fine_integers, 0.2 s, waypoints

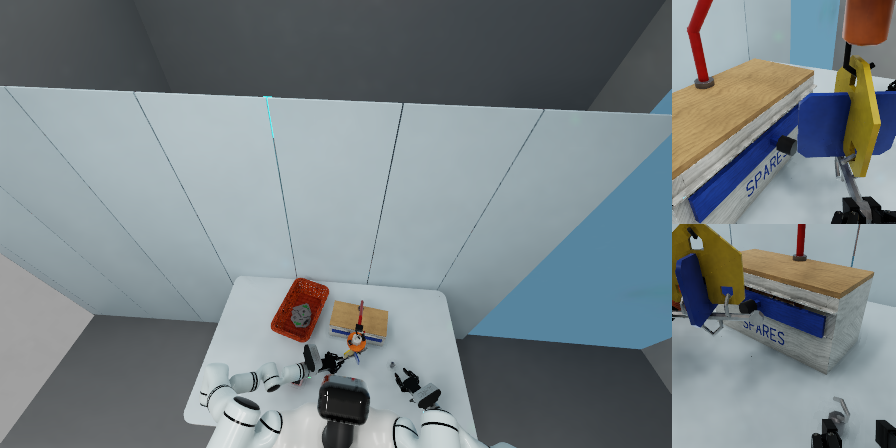R 251 -276 72, 74 42 -53, 49 -87 0, 38. L 285 -11 93, 36 -77 -52, -90 -43 1, 10. Camera -67 14 1340, 68 2 -73, 5 -100 2
25149,-27579,7175,-24702,-6407,-13625,3781,28466,-1148,9308,19992,-12563,11113,990

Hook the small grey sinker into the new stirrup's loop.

25634,-28236,5961,-24153,-7506,-13304,3826,28468,-1163,9326,19890,-12648,11078,0
